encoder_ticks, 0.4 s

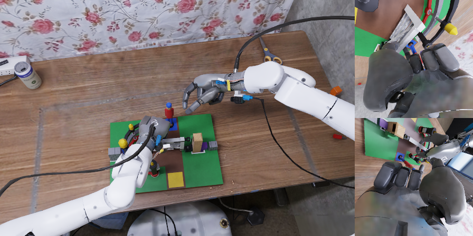R joints 13 -66 -73 -111 40 -23 27, 526 -65 262, -50 58 -64, -82 -8 56, 24, tips -67 -148 224, -63 -180 226, -24 -140 128, -9 -151 127, 10 -155 115. L joints 12 51 81 -131 44 47 -29, 488 16 119, 0 1 -100, 100 -7 0, 11, tips -62 162 205, -62 182 206, -31 151 116, -11 156 108, 6 158 101. Camera 112 38 1037, 45 -8 -89, -17 -98 0
2192,1295,1221,790,2498,1782,2351,24,-67,-148,224,-63,-180,226,-24,-140,128,-9,-151,127,10,-155,115,2182,2625,2964,558,2547,2587,1713,11,-62,162,205,-62,182,206,-31,151,116,-11,156,108,6,158,101

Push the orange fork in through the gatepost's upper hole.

2223,1279,1212,799,2430,1792,2416,27,-67,-148,224,-63,-179,226,-24,-140,128,-9,-151,127,10,-155,115,2182,2625,2964,558,2547,2587,1714,0,-62,162,205,-62,182,206,-31,151,116,-11,156,108,6,158,101
